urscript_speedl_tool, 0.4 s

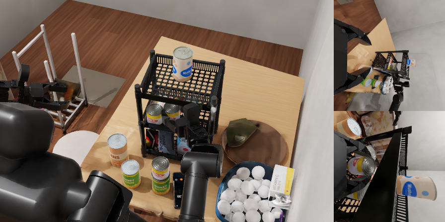R 16 1076 1015, -46 18 87, 89 1 46, 64. L -372 1032 1037, 90 35 27, 29 0 -96, 76. Camera 1337, 0 73 68, 100 0 0

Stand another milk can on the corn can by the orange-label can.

speedl(in_tool([0.059, -0.047, -0.124, -0.35, 0.00, 0.06]), a=5) # right
rq_move(126) # right
speedl(in_tool([0.000, 0.000, 0.000, 0.00, 0.00, 0.00]), a=5) # left
rq_move(49) # left
